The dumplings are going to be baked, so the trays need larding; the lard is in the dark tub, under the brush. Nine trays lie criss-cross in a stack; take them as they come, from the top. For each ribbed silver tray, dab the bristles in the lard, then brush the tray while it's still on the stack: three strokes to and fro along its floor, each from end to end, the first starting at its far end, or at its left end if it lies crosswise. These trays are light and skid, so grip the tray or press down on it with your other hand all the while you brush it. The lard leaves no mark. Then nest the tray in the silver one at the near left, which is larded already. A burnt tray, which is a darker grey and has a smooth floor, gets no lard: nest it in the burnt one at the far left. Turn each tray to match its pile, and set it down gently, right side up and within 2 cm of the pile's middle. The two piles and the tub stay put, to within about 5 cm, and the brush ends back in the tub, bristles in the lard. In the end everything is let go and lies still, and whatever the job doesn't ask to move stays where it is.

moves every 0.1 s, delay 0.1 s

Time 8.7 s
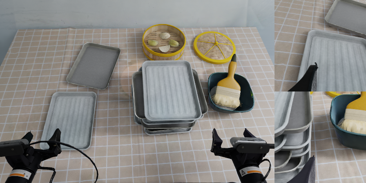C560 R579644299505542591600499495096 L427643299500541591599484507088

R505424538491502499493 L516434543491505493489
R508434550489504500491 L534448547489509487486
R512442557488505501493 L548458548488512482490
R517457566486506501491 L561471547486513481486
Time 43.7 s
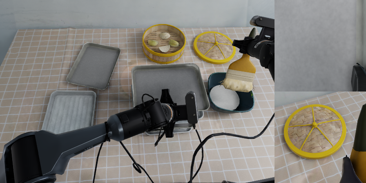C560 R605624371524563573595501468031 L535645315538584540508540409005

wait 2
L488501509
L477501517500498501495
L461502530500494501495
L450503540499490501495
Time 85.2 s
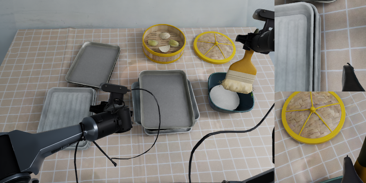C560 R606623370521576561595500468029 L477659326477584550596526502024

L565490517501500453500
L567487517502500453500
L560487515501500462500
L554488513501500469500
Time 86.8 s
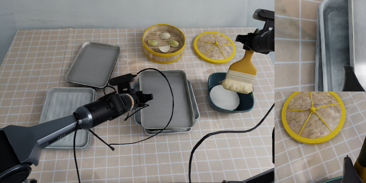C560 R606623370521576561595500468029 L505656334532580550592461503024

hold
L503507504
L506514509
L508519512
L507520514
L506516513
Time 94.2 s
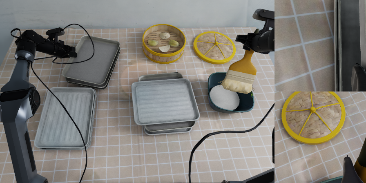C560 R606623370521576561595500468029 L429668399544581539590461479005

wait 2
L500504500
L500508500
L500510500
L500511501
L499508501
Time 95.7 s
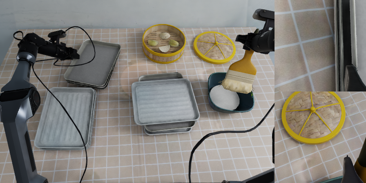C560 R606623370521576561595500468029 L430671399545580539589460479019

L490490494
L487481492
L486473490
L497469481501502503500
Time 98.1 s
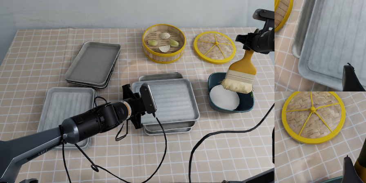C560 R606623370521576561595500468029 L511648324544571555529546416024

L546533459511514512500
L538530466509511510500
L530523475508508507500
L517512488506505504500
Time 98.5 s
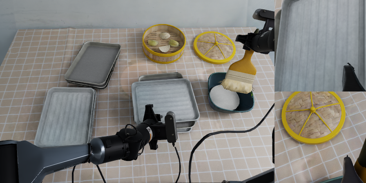C560 R606623370521576561595500468029 L526657311545571555512556418024

L507506497504502502500
L501504502503501502500
L500503503502501502500
L500503502502501502500
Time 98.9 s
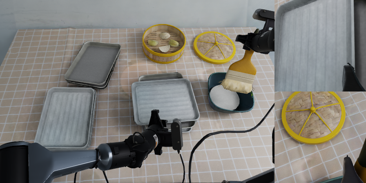C560 R606623370521576561595500468029 L529658308545570556510558419024

L500504502502502502500
L500503502502501502500
L500502501
L499502501
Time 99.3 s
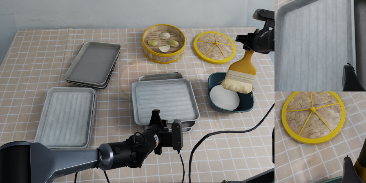C560 R606623370521576561595500468029 L530659309545569556508560420024

hold
hold
hold
hold
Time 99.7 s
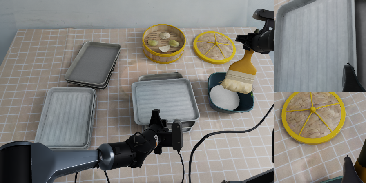C560 R606623370521576561595500468029 L530659309545569557508560420024

R485501501500496499490 L503506505
R470502502500491499490 L508512510
R446504502499482499490 L511516514
R429505502499475499490 L512516516
R418506500499470498490 L512512514
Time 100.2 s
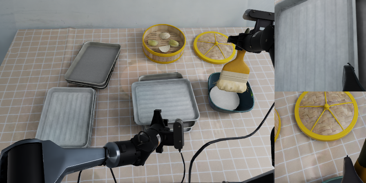C560 R595623371514577563598500479029 L531663312543570557507560421024

R415506498499467498490 L511509511
R415507494498466498490 L508504507
R416507491498465498490 L505500504
R417508485498464498490 L503498503500501498491
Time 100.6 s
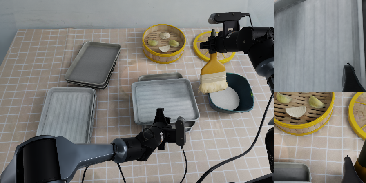C560 R567624371491577563599499516029 L534667314543570557507560421024

R417509482497463498490 L502498502500501498491
R418510478497462497490 L502498502499501499480
R418510475497462497490 L501499501499500499484
R420509470497461497490 L501499501500500500495
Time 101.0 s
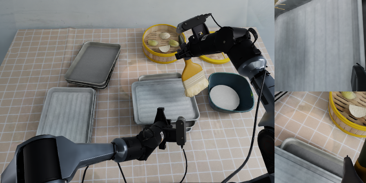C560 R540625365468578553584498555029 L534667315544569557507561421006

R421508466497461498490 L500499501500500499495
R423508462497460498490 L500499501500500500495
R425508459497460498490
R427508457497461497490
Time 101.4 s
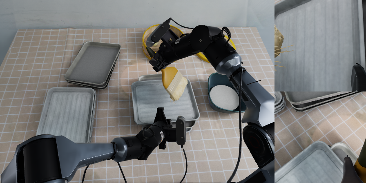C560 R515627355450580533552498585029 L534667315544570556507560420006

R427507455497461497490
R435508458498467498490
R443509461500473499490
R450516475499483499490
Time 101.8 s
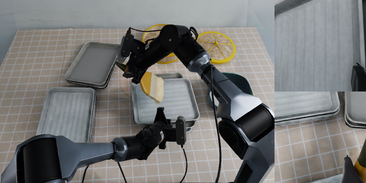C560 R491628342443581510514498599029 L534667315544570556507560420006

R453522487497491499490
R468526494496496499490
R482528496496499498490
R493518498
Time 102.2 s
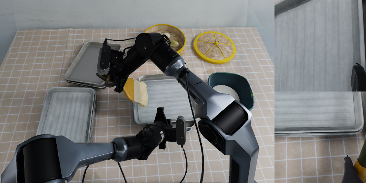C560 R477635338443582502503500600029 L535667315544570556507560420006

R497510499
R499507498
R500507497
R500507497
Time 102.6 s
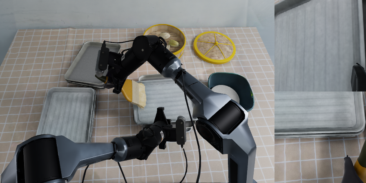C560 R476637338443582502503500600029 L535667315544570556507560420006

R500505498
R499503499
R499502499
hold
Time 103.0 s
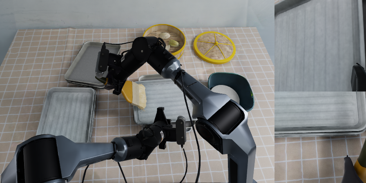C560 R476638337443582501503501600029 L535667315544570556507560420006

hold
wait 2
R500506500
R500512501
R506509501
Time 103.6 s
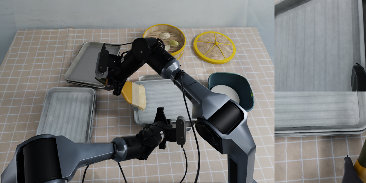C560 R476640337444583501503501600029 L534667315544570556507560420006

R512502502
R528501505500501501490
R543502508500503500490
R559503512500504499490
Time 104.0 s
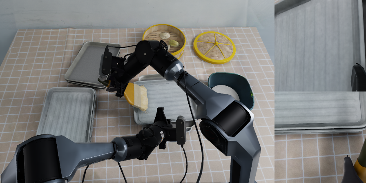C560 R480640337442582501503501600029 L535667315544570556507560420006

R568503513500504499490
R571502513500504499490
R571500512500504500490
R564500509500503500490
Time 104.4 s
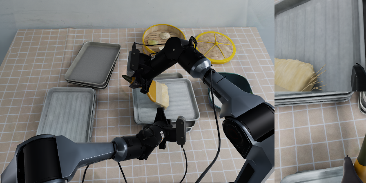C560 R502641342443582505509501600029 L535667315544570556507560420006

R556498506500502500490
R541497502
R529496499
R509497496
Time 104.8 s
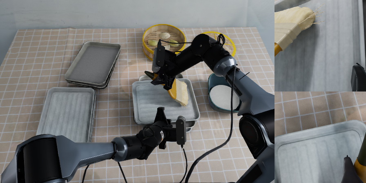C560 R519642346444582507514501599029 L535667315544570556507560420006

R493498494
R473497491499497501490
R458496489499497501490
R443496489500497501490
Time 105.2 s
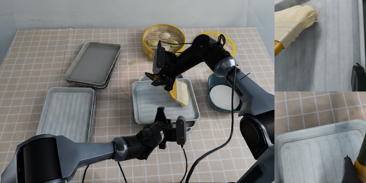C560 R517642344444582505511501599029 L535667315544570556507560420006

R435496491501496501490
R432496491501496501490
R432496491501496501490
R438497492500497500490
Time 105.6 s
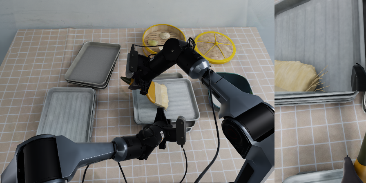C560 R495642339443582502506502600029 L535667315544570556507560420006

R444497493500497500490
R460497496
R474497496
R495498499
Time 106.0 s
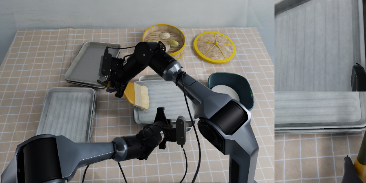C560 R477642337442582500503501600029 L535667315544570556507560420006

R509498501
R528498505500501499490
R543498507500502499490
R559498511501504500490
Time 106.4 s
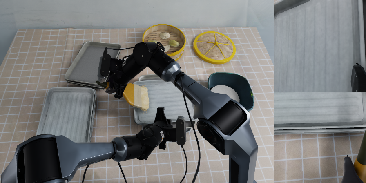C560 R479643337443582500503502600029 L535667315544570556507560420006

R567497513501505500490
R570496513502505501490
R571496513501504501490
R564496511501503501490
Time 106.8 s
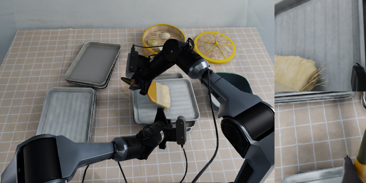C560 R501643341444583503509502600029 L535667315544570556507560420006

R557496508501502501490
R542496502
R529496499500500501490
R512481496
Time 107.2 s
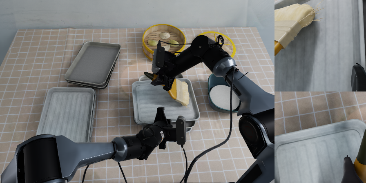C560 R519643346444582507514501599029 L535667315544570556507560420006

R502467494501500501490
R510458499503505501490
R523455506505511500490
R550465519503521500490 L500499500
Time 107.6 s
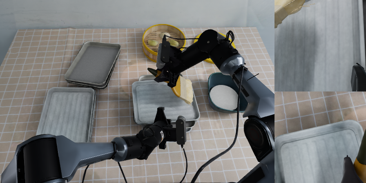C560 R522635346443581510517499599029 L535667315544570556507560420006

R573475532500529501490 L500497500
R587482537499534502490 L500489500
R591484537500535502490 L500481499501500500495
R577485527501527501490 L500477500
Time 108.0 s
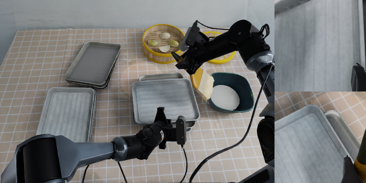C560 R544629355448581527547500588029 L534667315544570556507559420006

R563486520502520500490 L500474501
R537490511502511500490 L501479500503501499495
R517494504501505500490 L502485500503501499495
R505497501 L502490499
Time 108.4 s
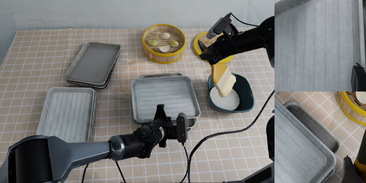C560 R563625362455580539566500575029 L534662315544570556508559420006

R503497501 L502492499
R503497501 L503492499
R502497501 L503492499
R501497501 L503493499
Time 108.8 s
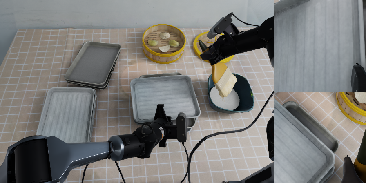C560 R563625362455580540566500575029 L534661315544570557508560420006

L502495499
L502496500
L501498500
hold
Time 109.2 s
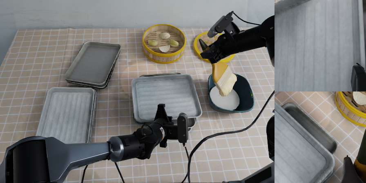C560 R563624362455580540566499575029 L534660315544569557508561421006

hold
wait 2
R511500506501509500490 L486501498500499500495
R521499513503517501490 L472502496500497501495
R533498520504527502490 L455503493499493501495
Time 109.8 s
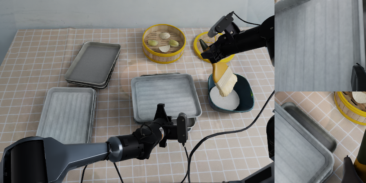C560 R565625363457580542569500572029 L533659315545568558508561422006

R540496522506533502490 L443505492498489501495
R544494519506536502490 L442505495498478501495
R546494516507537502490 L446503498499469500495
R547494512507537502490 L452502502499462500495
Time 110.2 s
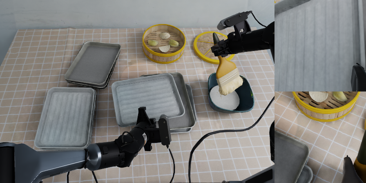C560 R577625369474578557590498543029 L517658312536568564519561423006

R547494508507537502490 L455503504498459500495
R545494503507536502490 L456503509498457501495
R544494499507534502490 L458503512498457501495
R541495496507532502490 L455504514498457502495
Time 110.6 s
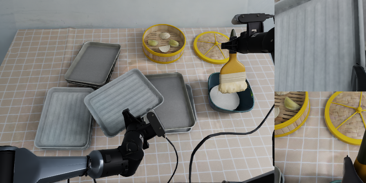C560 R591625372499575566600499503029 L504655314507568573551560439006

R539495494507530501490 L452505515498457502495
R532506496506522500490 L442502517498458500495
R525517499505514500490 L433500516498460498495
R514534501504506499490 L427501512498466497495
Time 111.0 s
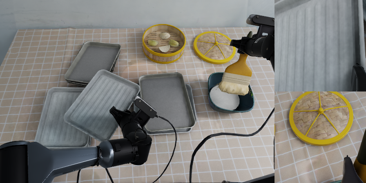C560 R603626370519572566596501471029 L490654320476569568574558467006

R507547502503502499490 L425500508498471498495
R502544502 L426511504498475503495
R501535503 L429522502497477508495
R501522503 L449531500497483508495
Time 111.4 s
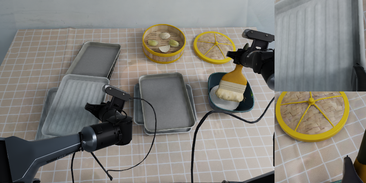C560 R606640370522572566595501467029 L468653324459571558583555492006

R500516503 L467533498497489506495
R500510502 L482526498498495504495
R500505501 L490518498498498503495
R499503501 L492511499498499504495
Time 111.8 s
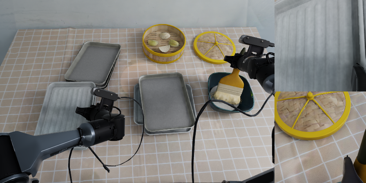C560 R606645370523571567594501467029 L459660324451571551583556500006

R499503500 L491509498498499505495
R499503500 L491509498498499505495
R499503500 L491508498498499505495
R499503500 L492507498499499504495
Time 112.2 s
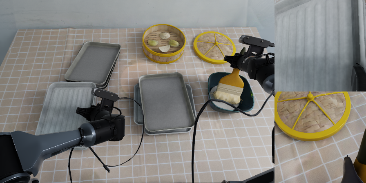C560 R606645371523570568595501467029 L459661324451570551582557500006

R499503499 L494504499
R500503499 L496502499
R500502499 L498500500
R500502498
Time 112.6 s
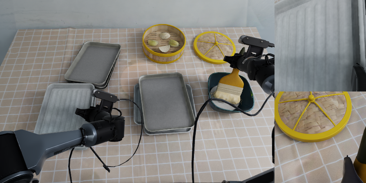C560 R606645371523569569595501468029 L458662323449570551581559500006

R500502498
R500502499
R500502499
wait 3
R500488499 L500504500
R500475499 L500509500
R500452499501500499490 L500511500
R499427502505500499490 L501512500
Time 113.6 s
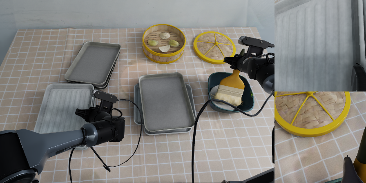C560 R606645369523572565595499468029 L457663323447569550580561501006

R499425504508500499490 L503509500
R498436504507500499490 L503507500
R498459503505499500490 L503505500
R498475502504499500490 L503503500
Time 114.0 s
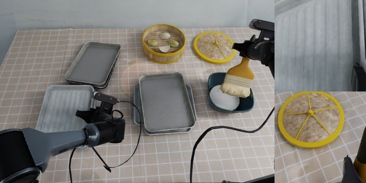C560 R607628370524570567594499467029 L457665323447568550579561501006

R497481503504499500490 L502501500499501498515
R498482503505500500490 L501498500499501498515
R498481504505500500490 L501498500500501498510
R498481504505500500490 L502499500
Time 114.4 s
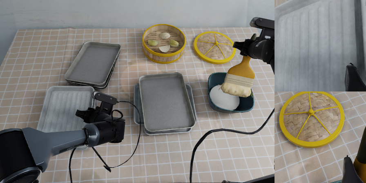C560 R606627370523571567594500467029 L456665323447568550579561500019

R499483503504500499490 L507495496
R499489502503500500490 L511491492
R499495501 L514482490500501496500
L517475488500502493500
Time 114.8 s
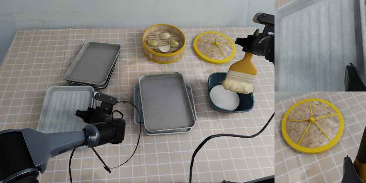C560 R606623370524568569594500467029 L457664323446567551578562500019

L518474502499502492500
L519477515498502492500
L521482540496503491500
L522487559494504490500
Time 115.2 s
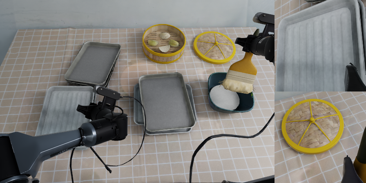C560 R606622370524568569594500467029 L461655325450570552581559498019

L524494572492507487506
L528500577492511483506
L530505578492513481500
L531509579493513480500
